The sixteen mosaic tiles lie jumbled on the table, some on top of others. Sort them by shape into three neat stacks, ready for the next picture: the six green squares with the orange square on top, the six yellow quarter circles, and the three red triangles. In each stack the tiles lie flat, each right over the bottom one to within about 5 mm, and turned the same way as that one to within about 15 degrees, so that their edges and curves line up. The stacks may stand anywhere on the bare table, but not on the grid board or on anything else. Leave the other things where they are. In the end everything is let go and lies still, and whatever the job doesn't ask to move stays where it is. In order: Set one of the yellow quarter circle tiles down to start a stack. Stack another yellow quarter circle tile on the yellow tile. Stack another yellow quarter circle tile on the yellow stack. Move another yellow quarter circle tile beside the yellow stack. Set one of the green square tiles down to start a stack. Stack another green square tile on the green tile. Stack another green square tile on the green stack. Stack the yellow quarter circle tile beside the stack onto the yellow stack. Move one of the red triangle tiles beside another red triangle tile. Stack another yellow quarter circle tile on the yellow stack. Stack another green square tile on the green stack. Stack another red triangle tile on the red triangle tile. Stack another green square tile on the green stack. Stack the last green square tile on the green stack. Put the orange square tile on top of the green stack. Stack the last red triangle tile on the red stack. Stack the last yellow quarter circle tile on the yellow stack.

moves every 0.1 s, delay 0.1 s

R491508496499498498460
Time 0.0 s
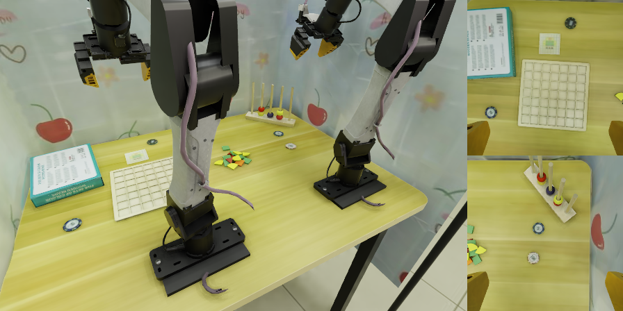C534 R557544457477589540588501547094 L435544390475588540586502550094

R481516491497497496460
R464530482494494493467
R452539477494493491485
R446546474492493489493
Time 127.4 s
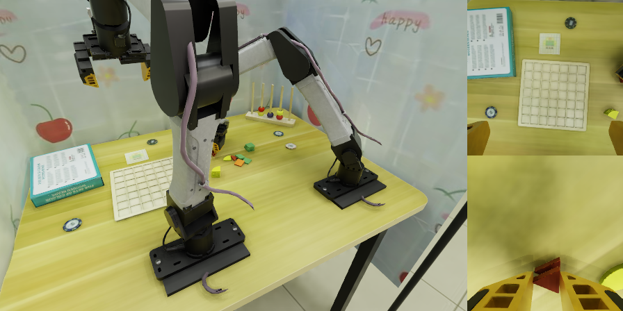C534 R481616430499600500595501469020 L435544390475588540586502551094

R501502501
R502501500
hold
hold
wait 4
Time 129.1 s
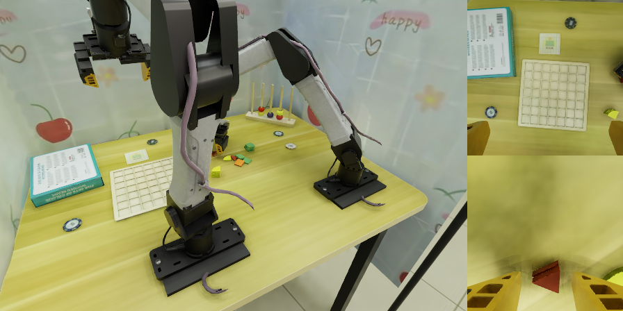C534 R481617430500600501595501469040 L435544390475588540586502551094

hold
R497490501501500502500
R494481502501500505500
R492471504503500508500
R489460505504500510500
R493461503504491510500
R497466502504481509500
R506475499505461507493
R515484496505445505493
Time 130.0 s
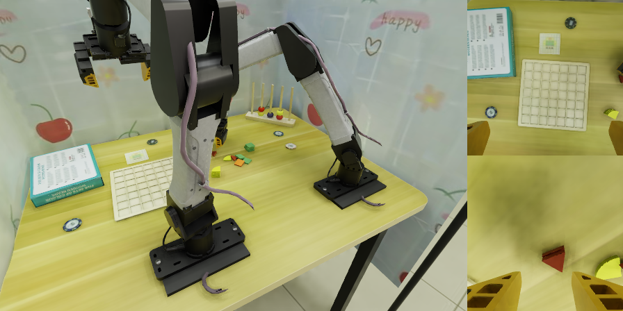C534 R480610430493600503598507479038 L435544390475588540586502551094

R519488495506434504495
R518487494507429504500
R518487495508427505500
R519487496508425505500
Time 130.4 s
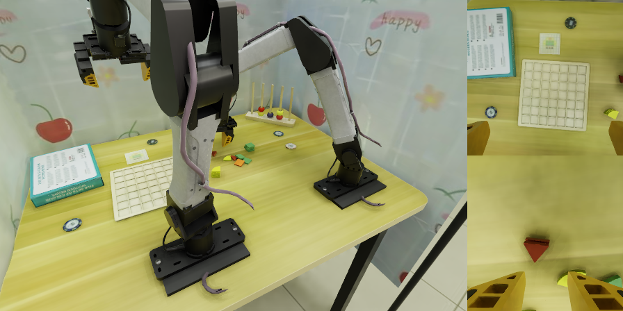C534 R487610428489599503588508547033 L435544390475588540586502551094

R519488495509425505500
R518488495510424506500
R518489494510424506500
R518489494511424506500
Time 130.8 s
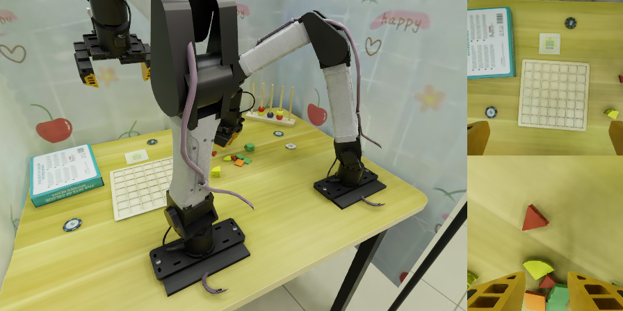C534 R493609427485599503534502594033 L435544390475588540586502551094

R518490494512425506500
R518490493512425506500
R514491493510436506500
R510491494508447506500
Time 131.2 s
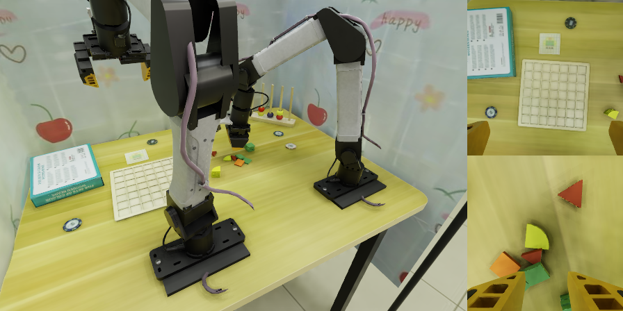C534 R499608426482598502464492593033 L435544390475588540586502551094

R505496495504466505500
R504499496501480503500
R502499497499490503500
R501497497498495503500
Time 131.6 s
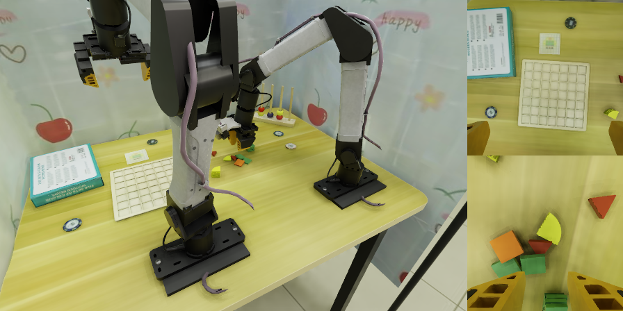C534 R500609425481598501440488579033 L435544390475588540586502551094

R500496498497497503500
R500496498497498503500
R500496498497499503500
R500496497497499503500
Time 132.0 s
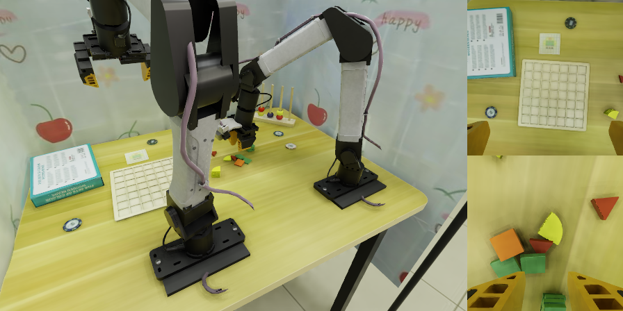C534 R500609425481598501439488578033 L435544390475588540586502551094

R500496497497500503500
R500496498
R499496499
R499498499
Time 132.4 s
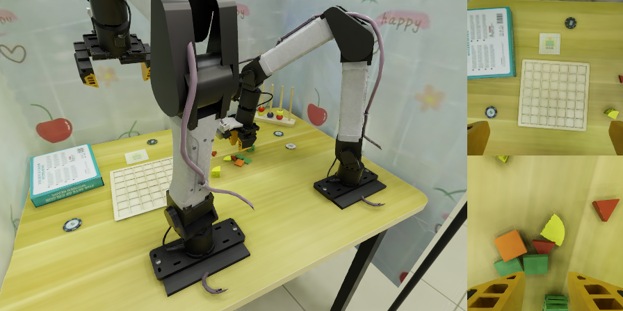C534 R500608424479598498439489578033 L435544390475588540586502551094

hold
hold
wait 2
R502510500499500496506
R505520499498500493506
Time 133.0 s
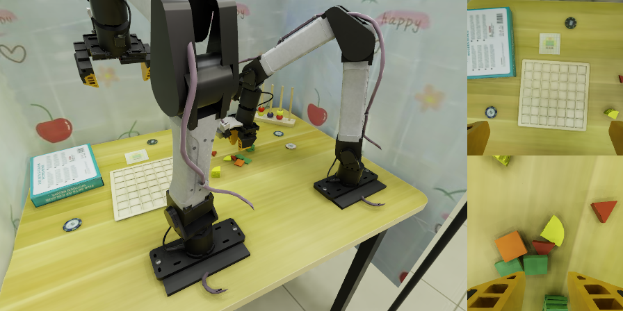C534 R500608424478598498439488578035 L435544390475588540586502551094

R506526498497500491500
R507531498496500490500
R506526499497500491500
R505520500498500493500
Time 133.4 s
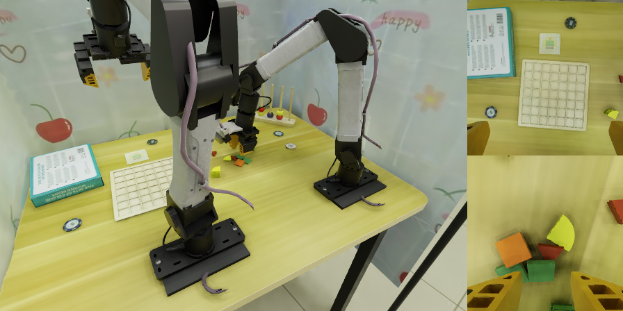C534 R502614424484599495438495579038 L435544390475588540586502551094

R503514501499500495500
R502511501499500496500
R502510501499500496500
R502510501499500496500
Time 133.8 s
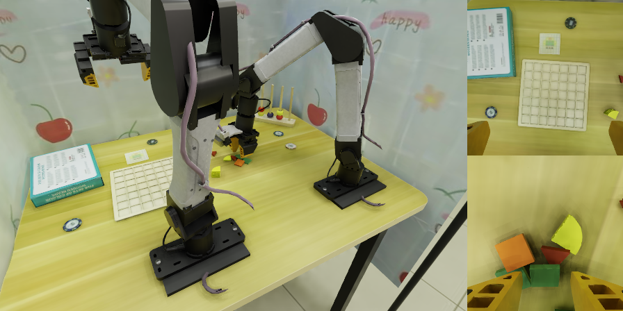C534 R502615423486599494438496579038 L435544390475588540586502551094

R502510501499500497500
R502510501499500497500
R501507501
R500504502
R499501502
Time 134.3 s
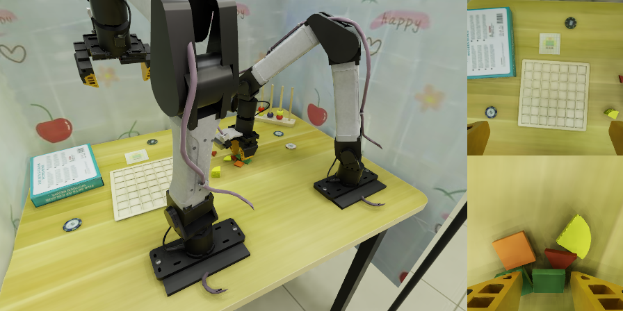C534 R503617423489599492438499579038 L435544390475588540586502551094

R498499502
R498499502
R498499502
R498499502
R498499502
R498499501
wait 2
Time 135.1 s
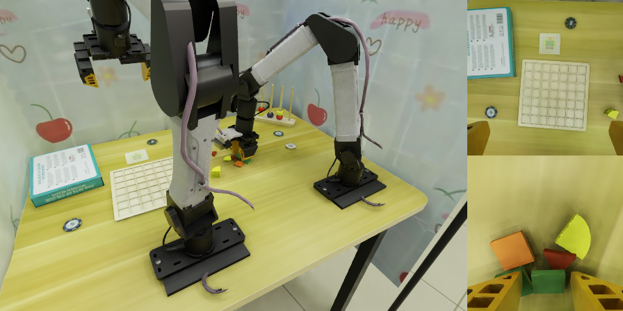C534 R503617423488599493438499579038 L435544390475588540586502551094

hold
R499499501501500500482
R500499500501500500482
R500500500500500500490
R500500500500500500495
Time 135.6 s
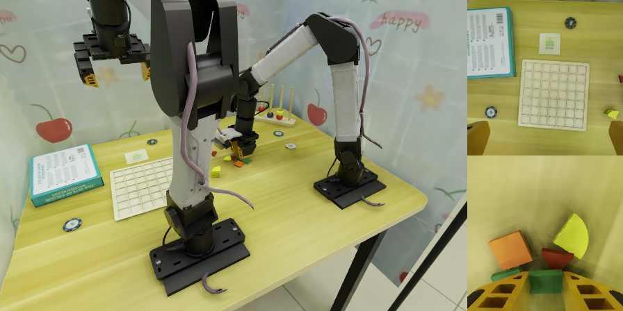C534 R502617424488599493438498579024 L435544390475588540586502551094

R500500500500500500495
hold
R498493500501500502506
R497486501502500504500
R495478501503500507500
R493470501505500509500
R498465509506503505500
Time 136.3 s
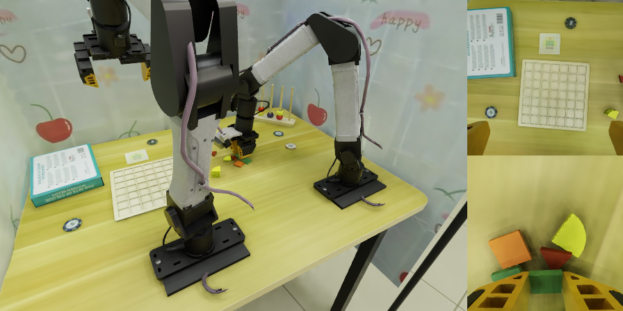C534 R502614424485599495438495579024 L435544390475588540586502551094

R506467516506506499500
R513472526508511494500
R517476535510514491500
R518483536511515491500
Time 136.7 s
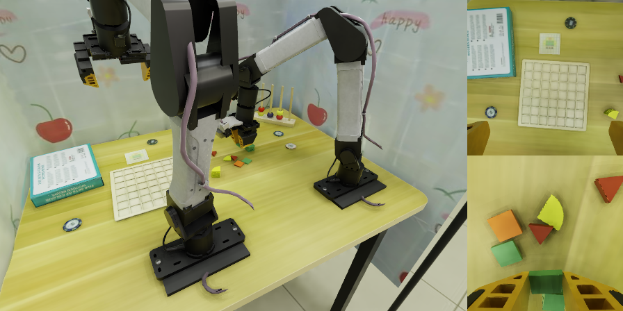C534 R504606430491600501443494582024 L435544390475588540586502551094

R516490533511514492500
R513498520507510493500
R510501510504507495500
R506500504502504497500
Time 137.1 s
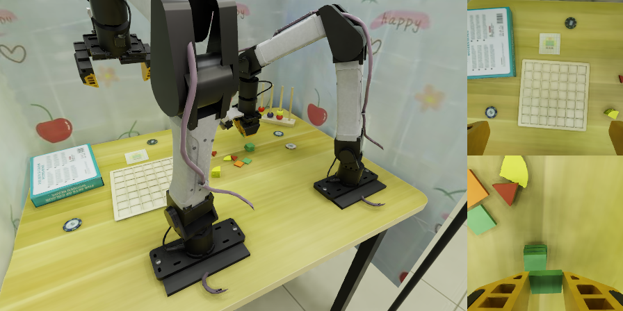C534 R507604438497599510451490586024 L435544390475588540586502551094

R504499502501503499500
R504500501
R503500501
R503500500
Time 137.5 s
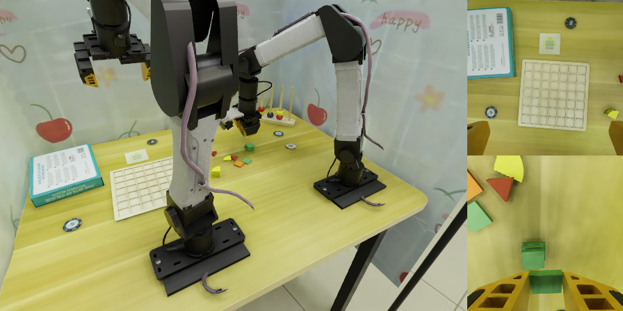C534 R508604438498599511452489587024 L435544390475588540586502551094

R503500500
R502500500
hold
hold
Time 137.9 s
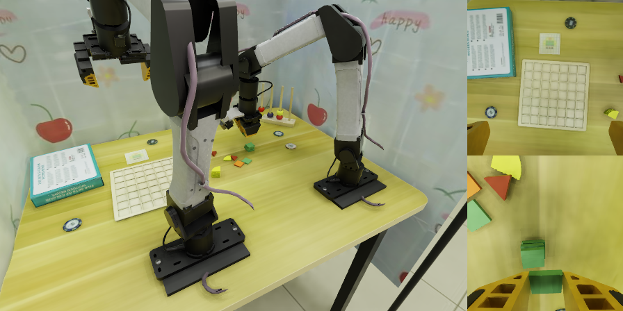C534 R508604438499599511453489588024 L435544390475588540586502551094

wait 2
R504509497498500497500
R507518496496501494500
R509524495495501492500
R509527495494501491500
R507521496496500493500
R506516497497500495500
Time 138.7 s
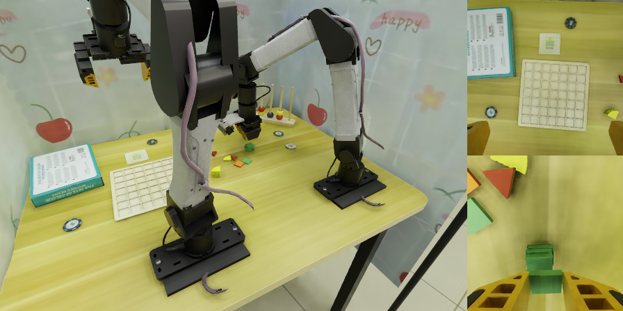C534 R510609438505600508453496588024 L435544390475588540586502551094

R504510497498500497500
R503508498
R503507498
R503507498
R503506498
R503506498
R502505498
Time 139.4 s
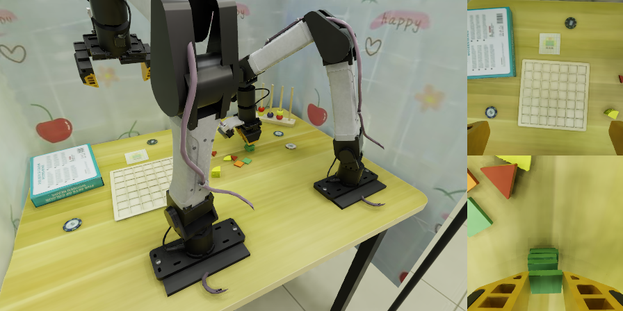C534 R511612437507600506453498588024 L435544390475588540586502551094

R502504498
R502503498
R502502499
R502502499
